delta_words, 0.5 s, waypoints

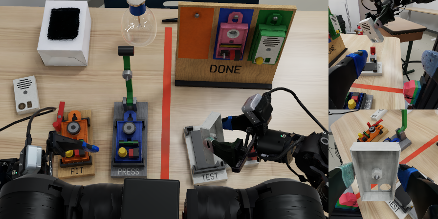R 97 807 325, -84 39 37, 50 34 79, 54. L -126 775 241, 99 -9 8, 7 -3 -100, 72. Camera 1012, 0 91 42, 100 0 0

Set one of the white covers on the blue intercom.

R left 87 up 41 near 53 tipaway 19 ccw 15 tipleft 25 close 41 L right 19 up 9 tipaway 2 cw 2 tipright 1 open 1
